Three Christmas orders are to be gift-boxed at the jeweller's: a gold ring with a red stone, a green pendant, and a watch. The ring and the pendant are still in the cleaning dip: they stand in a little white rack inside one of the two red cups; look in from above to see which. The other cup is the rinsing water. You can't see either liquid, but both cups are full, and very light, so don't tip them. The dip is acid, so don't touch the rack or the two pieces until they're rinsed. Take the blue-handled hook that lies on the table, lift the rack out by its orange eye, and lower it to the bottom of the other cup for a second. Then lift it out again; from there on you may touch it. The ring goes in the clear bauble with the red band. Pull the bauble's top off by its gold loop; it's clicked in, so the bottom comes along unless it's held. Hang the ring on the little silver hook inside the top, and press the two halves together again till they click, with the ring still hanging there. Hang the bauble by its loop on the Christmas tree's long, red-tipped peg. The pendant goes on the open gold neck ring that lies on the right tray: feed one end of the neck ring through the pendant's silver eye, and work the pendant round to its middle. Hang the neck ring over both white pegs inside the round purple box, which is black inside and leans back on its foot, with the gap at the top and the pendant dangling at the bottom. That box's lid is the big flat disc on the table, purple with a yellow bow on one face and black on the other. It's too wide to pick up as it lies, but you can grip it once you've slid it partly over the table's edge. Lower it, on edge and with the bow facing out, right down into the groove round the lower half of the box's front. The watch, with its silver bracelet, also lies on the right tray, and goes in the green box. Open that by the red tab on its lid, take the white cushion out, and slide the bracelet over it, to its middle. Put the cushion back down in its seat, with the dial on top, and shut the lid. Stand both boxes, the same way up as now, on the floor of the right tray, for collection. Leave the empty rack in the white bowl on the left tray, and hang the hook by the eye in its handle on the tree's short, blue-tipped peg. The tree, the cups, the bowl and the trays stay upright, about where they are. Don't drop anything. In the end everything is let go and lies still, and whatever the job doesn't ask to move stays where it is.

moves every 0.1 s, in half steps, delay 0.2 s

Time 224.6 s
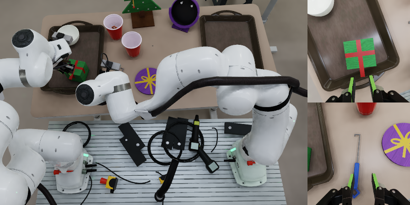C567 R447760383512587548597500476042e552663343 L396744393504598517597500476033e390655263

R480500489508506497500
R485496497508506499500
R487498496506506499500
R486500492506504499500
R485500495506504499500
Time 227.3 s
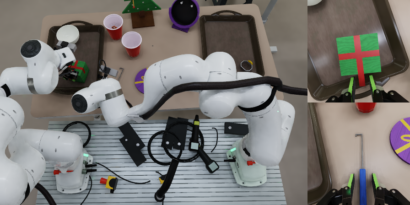C567 R444774388518582554595499469042e542672344 L396758393504599517597500477033e390652268

R498500500500500500460 L500500502500498500468
R500500500500500500460 L500500500500498500468
R500500500500500500461 L500500500500500500471
R500500500500500500472 L500500500500500500481
R500502498500500500482 L500500500500500500488
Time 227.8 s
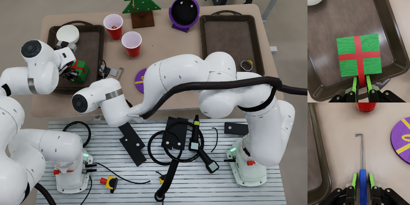C567 R444774388518582554595500469023e542673344 L396758393504599517598500478016e390652269

R500502500500500500486 L500500500500500500488
R500502500500500500486 L500500500500500500488
R500502500500500500486
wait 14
R502456500 L501486506480500504490
R502410502 L503470514463500509490
R518376507493514516490 L506460523449498511490
R530380511483526532490 L507462529453498511490
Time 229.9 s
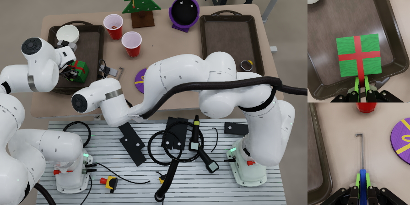C567 R443771388518582554595500469014e544671344 L396756393502600509597500478012e391650273

R540404527479530540490 L505466526455500510490
R539410534479532540490 L503468526453500511490
R535412538481534540490 L506470531454500513490
R531412545481534540490 L506472533454500513490
R525418558481532540490 L506476535455500512490
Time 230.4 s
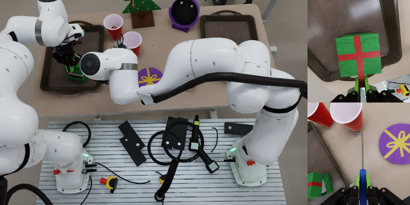C567 R450743394503592539580521444014e561656342 L397748399493594467598499478012e395643306

R522424563479532540490 L507480537455500512490
R515430570479532542490 L508484541454500513490
R514434575481532542490 L508488543454500513490
R507442580481530542490 L505494530473500507514
R501448581481530540490 L503500514494500503512
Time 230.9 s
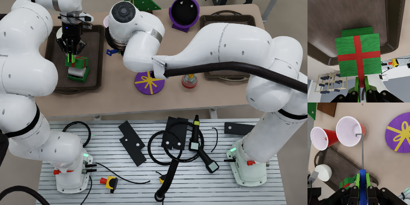C567 R456722414475594524543533416014e575649341 L399742408484569429597499478012e399649340

R492454589481530540490 L498504498506500501512
R486458592481532540490 L497498492
R475470594481532542490
R473478594481532542490
R457490589481532542490 L495500497524500496500
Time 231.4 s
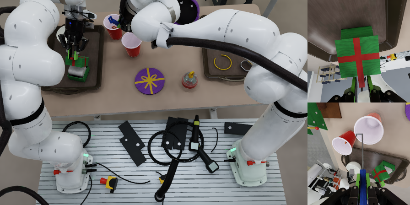C567 R455713436451585520506527404014e577650347 L400742410484567427597499478025e400653347

R450498584481532542490 L496504491547500491500
R433514569481532542490 L495504474561498487500
R425524558483532542490 L494508469556498486500
R450512529493516526490 L496516480554500486500
R481494506499502508490 L497516482555500488500
